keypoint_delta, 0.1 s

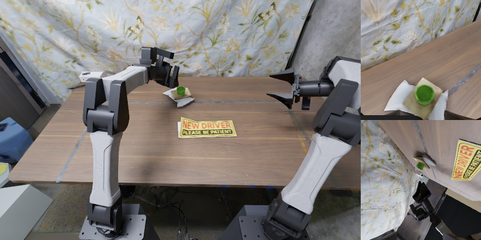R 339 377 542, -80 37 48, -26 50 -82, 74. L -54 478 714, 53 47 70, 80 0 -60, 70. Camera 623, -1 72 69, 100 2 0

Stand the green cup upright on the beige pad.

R500500500501498504499502496 L487484481500499496509501494
